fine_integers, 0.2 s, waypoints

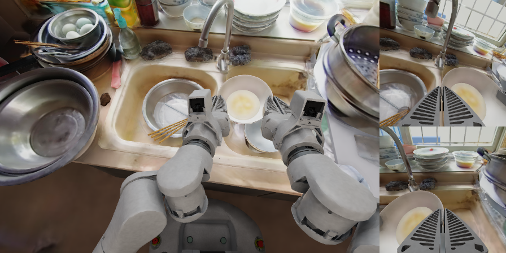R 572 -153 234, 85 -11 -52, -13 -99 0, 6. L 586 2 214, 83 -26 -50, -12 -95 30, 5. Camera 277 75 680, 42 2 -91, 2 -100 -1
57196,-15285,23384,26775,-1730,15080,603,58554,206,21388,24671,600,13502,499

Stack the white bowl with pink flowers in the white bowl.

54730,-20285,21594,26495,-1528,15190,0,56541,-4972,19828,24279,771,13600,0
